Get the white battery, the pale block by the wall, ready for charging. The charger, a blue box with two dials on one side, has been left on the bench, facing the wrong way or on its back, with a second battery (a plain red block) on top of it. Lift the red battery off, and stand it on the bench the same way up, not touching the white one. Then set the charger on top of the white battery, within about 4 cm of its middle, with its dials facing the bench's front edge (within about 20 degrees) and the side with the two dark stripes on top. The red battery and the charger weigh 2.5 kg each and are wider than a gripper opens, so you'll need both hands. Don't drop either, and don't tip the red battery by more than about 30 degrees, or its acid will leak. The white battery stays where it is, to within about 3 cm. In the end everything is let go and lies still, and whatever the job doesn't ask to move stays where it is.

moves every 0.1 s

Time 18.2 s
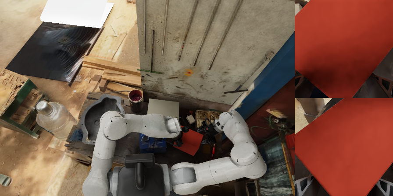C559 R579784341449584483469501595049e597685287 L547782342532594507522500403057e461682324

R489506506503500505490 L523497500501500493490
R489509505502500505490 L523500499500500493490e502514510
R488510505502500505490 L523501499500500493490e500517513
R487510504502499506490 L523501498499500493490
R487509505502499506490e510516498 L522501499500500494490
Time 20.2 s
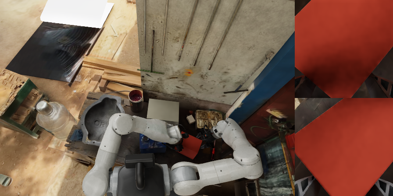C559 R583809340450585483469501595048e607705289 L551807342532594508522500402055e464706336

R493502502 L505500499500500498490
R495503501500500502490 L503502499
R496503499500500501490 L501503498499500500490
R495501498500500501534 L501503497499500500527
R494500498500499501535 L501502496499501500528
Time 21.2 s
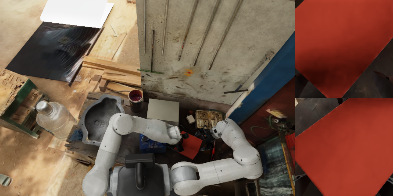C559 R582810341449584484470500595079e607705289 L552808341533594508523500403079e464706336

R502495500 L497494499
R505490502 L495489499
R506489503 L495489500
R506489502 L496489500
R506487501 L496487499
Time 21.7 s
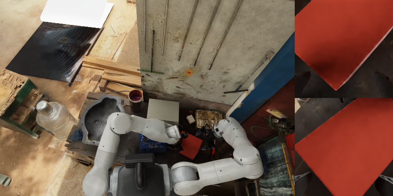C559 R583806341448584484470500595079e606703289 L550804341533594508523500403079e462703335

R506485502 L496484500
R505485502 L496485500
R505485502 L496485500e490495501
R505489502 L497488499e492497501
R504489502 L498488499
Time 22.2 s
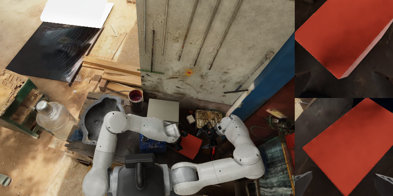C559 R586799342448584484470500595079e605698288 L548797340533594508523500403079e458700335

R503487501 L498487499
R503485501e499495496 L498485501
R504485501e499495496 L498485500
R502490502 L499490500
R502496501 L500496500
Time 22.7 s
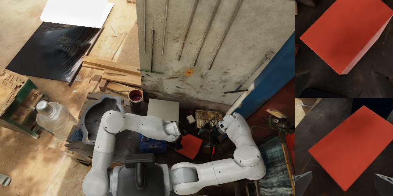C559 R587793342449584484470500595079e604696287 L547791340533594508523500403079e456696334

Le501495497
Le501495497
hold
hold
hold
R495498502501498497500 L495499501501504501500
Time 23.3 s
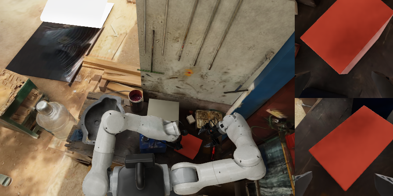C559 R587793342450585484469500595079e603695287 L547791340533594508521501402079e456695334

R490497504503497494500 L489498503502508502500
R491497503503498496500 L491498503502505501500
R491496503503497496500 L491498503502505501500
R489497504504497494500 L489498504503508501500e495488495
R486495505504496493500 L487498505503509502500e495486493
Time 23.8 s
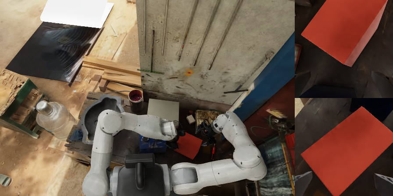C559 R582792344459590487465498594079e601691286 L542790341532595507508505400079e453692333

R489495504503497494500 L488498505504507502500
R489495504504497494500 L488498505503506501500
R487496504505496494500 L487497504503508501500
R485495505505495494500 L487497505504509501500e493488494
R488496504504496495500 L489498503503507501500e497487492
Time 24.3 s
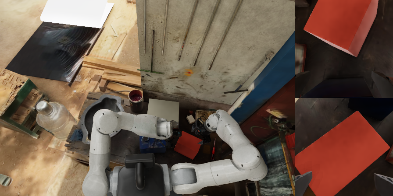C559 R577790346469594491460495592079e598686285 L537789343531595508494510401079e450688331

R488496503505496495500 L487498505504507502500
R487496504506495495500 L487498505504509501500
R486496504506495495500 L487497504504509500500
R489497504504496495500 L489498504503507501500
R488497503504495496500 L488498504503507501500
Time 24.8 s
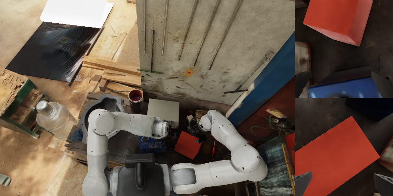C559 R570788349478598498453491588079e596683283 L530788345531595509478517404079e446684329

R487498503505495496500 L487498504504509500500
R485497503506494496500 L486498504504509500500
R488497503505495497500 L489499503503507500500
R488498503505495498500 L489499504503507500500
R486498504505494498500 L487499504504509500500
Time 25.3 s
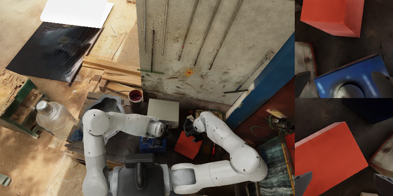C559 R564787351484599506445486582079e595681283 L524787347533594511463523410079e441682327

R485497504506493498500 L486499504504509500500
R489499502504495498500 L489499503503506500500
R488499502504494499500 L489499504503507499500
R486499503506492500500 L488499504504509499500
R484499503506492500500 L485499504504509499500
